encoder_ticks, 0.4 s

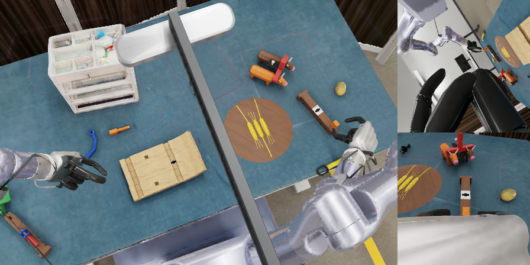R joints 11 -82 7 -106 -19 97 16, 266 -498 81, 84 22 -50, 27 -96 2, 42, tips -15 94 119, -32 124 143, -31 74 86, -43 74 67, -58 71 57. L joints -35 -69 -81 -85 -101 82 125, 307 188 247, -35 -92 -19, 54 -3 -84, 53, tips 24 89 126, 45 129 145, 34 77 77, 47 83 63, 62 81 51. Camera -24 59 1262, 33 -12 -94, -35 -94 0
2170,1115,2133,845,1830,3152,2235,42,-15,94,119,-32,124,143,-31,74,86,-43,74,67,-58,71,57,1649,1269,1131,1085,894,2982,3471,53,24,89,126,45,129,145,34,77,77,47,83,63,62,81,51

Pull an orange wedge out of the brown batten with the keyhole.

2152,1119,2125,851,1823,3133,2255,41,-15,94,119,-32,124,143,-31,74,86,-43,74,67,-58,71,57,1649,1269,1131,1085,894,2982,3471,58,23,90,125,45,129,145,34,77,77,47,83,63,62,81,51
